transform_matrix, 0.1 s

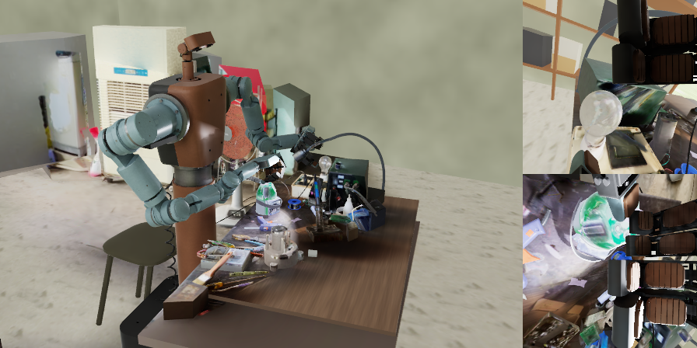R 234 166 115, 20 6 -98, -53 -83 -16, 4, tips -72 -83 97, -67 -95 101, -44 -101 95, -14 -82 62, 5 -92 53. L 366 419 144, 80 2 -60, 32 -86 40, 147, tips -81 47 121, -118 210 87, -92 222 82, -12 82 61, 8 92 53. Camera 862 -1613 842, -32 88 -34, 94 34 0
right matrix: 0.821 -0.532 0.205 0.234 -0.553 -0.831 0.057 0.166 0.140 -0.160 -0.977 0.115; gripper: 0.004; thumb: -0.072 -0.083 0.097; index: -0.067 -0.095 0.101; middle: -0.044 -0.101 0.095; ring: -0.014 -0.082 0.062; little: 0.005 -0.092 0.053
left matrix: 0.509 0.324 0.798 0.366 0.514 -0.858 0.021 0.419 0.691 0.399 -0.603 0.144; gripper: 0.147; thumb: -0.081 0.047 0.121; index: -0.118 0.210 0.087; middle: -0.092 0.222 0.082; ring: -0.012 0.082 0.061; little: 0.008 0.092 0.053

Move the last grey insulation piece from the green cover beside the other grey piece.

right matrix: 0.824 -0.526 0.210 0.235 -0.548 -0.834 0.061 0.166 0.143 -0.165 -0.976 0.124; gripper: 0.007; thumb: -0.072 -0.083 0.098; index: -0.067 -0.095 0.100; little: 0.005 -0.092 0.052
left matrix: 0.508 0.324 0.798 0.366 0.515 -0.857 0.020 0.421 0.690 0.401 -0.602 0.145
